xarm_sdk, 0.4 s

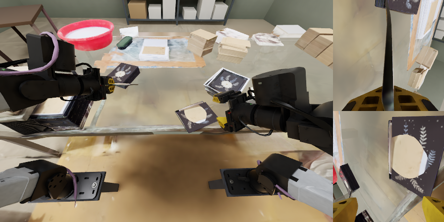R 216 -202 138, 65 29 -70, -64 -29 -71, 67. L 320 199 167, 72 -30 -62, 64 -6 77, 4. Camera -18 -3 461, 58 -2 -81, -2 -100 1
right.set_servo_cartesian([216.4, -201.6, 138.1, -134.5, -0.1, -65.8])
right.set_gripper_position(601)
left.set_servo_cartesian([320.0, 198.7, 167.2, 129.0, 8.8, 74.3])
left.set_gripper_position(32)

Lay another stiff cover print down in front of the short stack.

right.set_servo_cartesian([217.0, -202.7, 136.1, -134.9, -0.1, -66.1])
right.set_gripper_position(608)
left.set_servo_cartesian([327.1, 198.4, 152.2, 133.7, 11.7, 78.4])
left.set_gripper_position(0)
